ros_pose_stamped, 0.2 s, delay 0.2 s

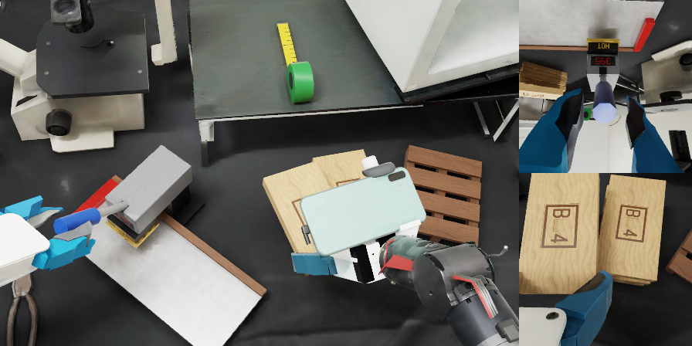R 319 -197 130, 54 13 -83, 23 -97 0, 96. L 376 166 204, 54 -51 -67, 69 72 0, 40. Camera 3 5 918, 50 -12 -85, -15 -99 6
right_pose: {position: {x: 0.3192, y: -0.1968, z: 0.1301}, orientation: {x: -0.950, y: -0.110, z: -0.290, w: 0.035}}
right_gripper: {position: 0.0965}
left_pose: {position: {x: 0.3765, y: 0.1663, z: 0.2037}, orientation: {x: 0.342, y: 0.848, z: -0.150, w: 0.376}}
left_gripper: {position: 0.0399}

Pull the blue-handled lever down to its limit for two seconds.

right_pose: {position: {x: 0.3586, y: -0.2623, z: 0.1303}, orientation: {x: -0.955, y: -0.038, z: -0.295, w: 0.011}}
right_gripper: {position: 0.0749}
left_pose: {position: {x: 0.3768, y: 0.1659, z: 0.2045}, orientation: {x: 0.342, y: 0.848, z: -0.150, w: 0.377}}
left_gripper: {position: 0.0419}
